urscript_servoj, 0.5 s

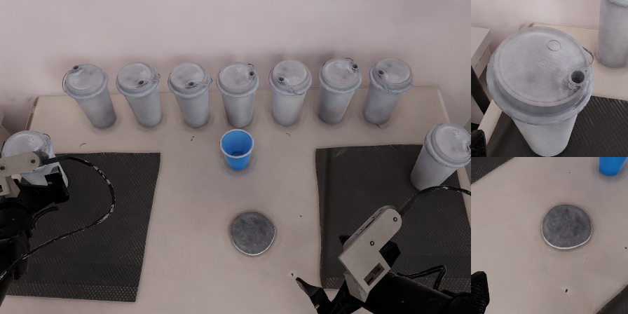R joints 40 48 -37 -1 35 -2, 196 -131 203, 57 51 -65, 67 -74 0, 93. L joints 12 77 -35 0 -6 -3, 373 370 162, 83 19 -53, 23 -97 1, 93. Camera -2 -14 848, 52 2 -86, -1 -100 -3
servoj([0.7026, 0.8414, -0.6479, -0.0120, 0.6173, -0.0270]) # right
rq_move(3) # right
servoj([0.2063, 1.3517, -0.6140, -0.0041, -0.1121, -0.0464]) # left
rq_move(3) # left

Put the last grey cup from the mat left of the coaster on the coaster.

rq_move(0) # right
servoj([0.2365, 1.4815, -0.4896, 0.0313, -0.4306, -0.0639]) # left
rq_move(0) # left
